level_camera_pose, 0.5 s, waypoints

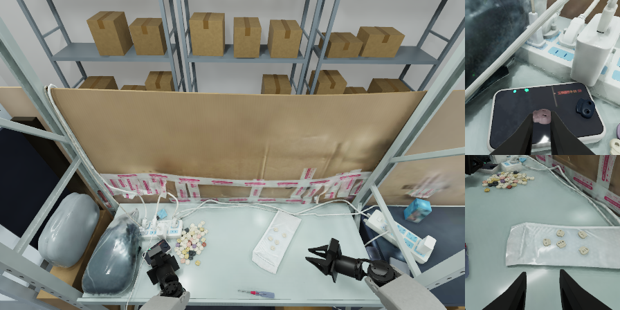R 279 812 319, -78 43 45, 50 0 86, 29. L -283 909 354, -52 39 76, 82 1 57, 15. Base. Camera 944, 1 71 71, 100 -1 0
R570703330422543545550500586029 L429727339448539576582501557015 B500500500

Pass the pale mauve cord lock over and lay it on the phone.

R570703330422542545550500586030 L429727339448539576582501557027
